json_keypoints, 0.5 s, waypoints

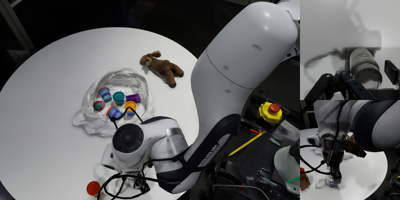R 446 312 59, -1 -1 -100, -87 50 1, 61. Camera 304 468 866, 28 -47 -84, -86 -51 0
{"arm": {"points": [447.6, 314.0, 179.3, 481.1, 292.3, 59.1, 410.7, 332.6, 59.6]}}

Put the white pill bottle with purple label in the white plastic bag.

{"arm": {"points": [452.3, 318.2, 173.3, 463.4, 311.6, 53.3, 440.1, 324.9, 53.4]}}
